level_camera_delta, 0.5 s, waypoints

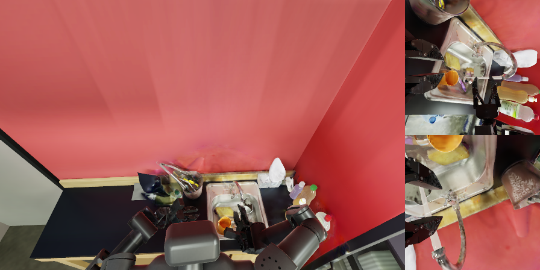R 180 1181 462, -9 36 93, 38 -85 37, 54. L -70 1113 416, 73 62 29, 37 0 -93, 26. Camera 1286, -2 73 68, 100 3 0

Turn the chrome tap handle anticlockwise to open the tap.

R505498496499501502499 L500500500500500500501
